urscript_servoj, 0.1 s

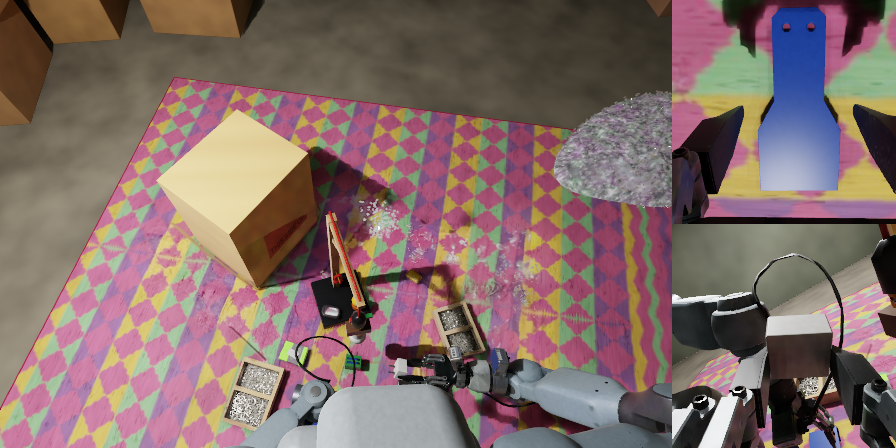R joints -18 16 -77 100 76 37 -53, 232 -100 358, 12 99 -2, 90 -12 -42, 38. L joints 74 -62 14 -106 65 32 73, 164 84 61, -2 -9 -100, -97 23 -1, 70. Camera 42 43 1476, 48 0 -88, -3 -100 -2
servoj([-0.3211, 0.2768, -1.3473, 1.7516, 1.3312, 0.6482, -0.9172]) # right
rq_move(160) # right
servoj([1.2965, -1.0847, 0.2387, -1.8579, 1.1425, 0.5565, 1.2658]) # left
rq_move(79) # left

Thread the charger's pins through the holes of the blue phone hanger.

rq_move(255) # right
servoj([1.2967, -1.1074, 0.2388, -1.7950, 1.1318, 0.5365, 1.2238]) # left
rq_move(80) # left
